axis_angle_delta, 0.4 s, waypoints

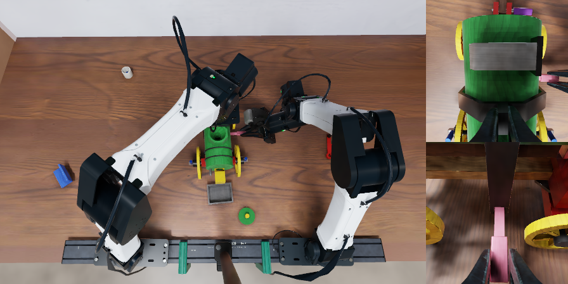R 353 -72 48, -4 82 -56, 100 5 -1, 11. L 346 19 176, 27 1 -96, 6 -100 0, 7. Camera 56 27 794, 34 0 -94, 0 -100 0

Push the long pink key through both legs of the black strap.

right position: -0.1 1.2 0.1; rotation: -0.66 0.18 0.73 0.5; gripper: 0.0
left position: 0.0 0.0 0.0; rotation: -0.80 0.60 0.05 0.5; gripper: 0.0
